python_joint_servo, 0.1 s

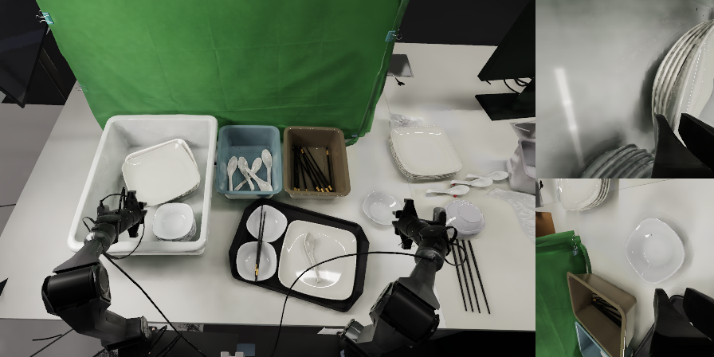R joints -39 85 -52 46 37 24, 341 -446 148, 65 2 -76, -76 -3 -65, 24. L joints 18 90 -41 -73 15 -7, 376 360 84, 68 -2 -73, 73 1 68, 19. Camera -115 -37 1039, 55 -1 -84, 3 -100 3
right.servo_j([-0.679, 1.486, -0.907, 0.798, 0.638, 0.425])
right.gripper.move(0.024)
left.servo_j([0.322, 1.567, -0.714, -1.281, 0.254, -0.123])
left.gripper.move(0.019)

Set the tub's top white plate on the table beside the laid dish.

right.gripper.move(0.026)
left.servo_j([0.323, 1.568, -0.718, -1.281, 0.264, -0.121])
left.gripper.move(0.020)
